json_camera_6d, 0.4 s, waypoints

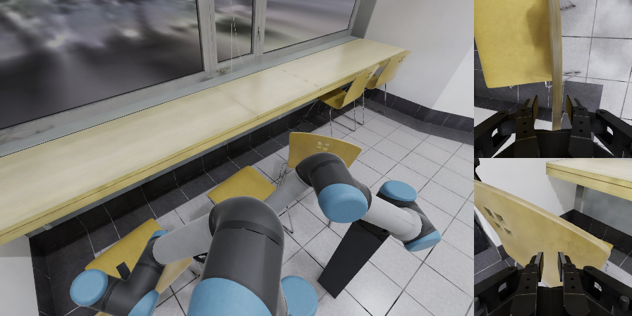R -180 364 925, -88 30 36, 7 -67 74, 20. L -396 467 774, -18 59 79, 64 68 -36, 37. Camera 941, 0 -74 -68
{"right": {"position": [-0.180, 0.364, 0.925], "rotation": [-0.464, -0.675, -0.573, 0.071, -0.673, 0.736], "gripper": 0.020}, "left": {"position": [-0.396, 0.467, 0.774], "rotation": [0.749, -0.442, 0.493, 0.638, 0.680, -0.361], "gripper": 0.037}}

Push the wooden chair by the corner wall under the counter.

{"right": {"position": [-0.192, 0.357, 0.936], "rotation": [-0.466, -0.674, -0.573, 0.072, -0.675, 0.735], "gripper": 0.020}, "left": {"position": [-0.395, 0.470, 0.777], "rotation": [0.749, -0.441, 0.494, 0.639, 0.679, -0.363], "gripper": 0.020}}
